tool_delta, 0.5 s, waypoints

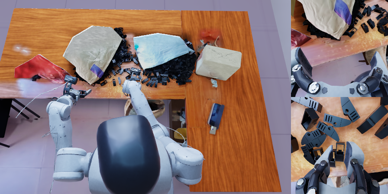R -59 1296 500, 4 90 43, 97 8 -24, 24. L -383 1138 427, 24 60 76, 96 -4 -27, 126. Camera 1323, 1 95 30, 100 -1 0

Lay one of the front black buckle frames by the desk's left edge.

R498509512499500499476
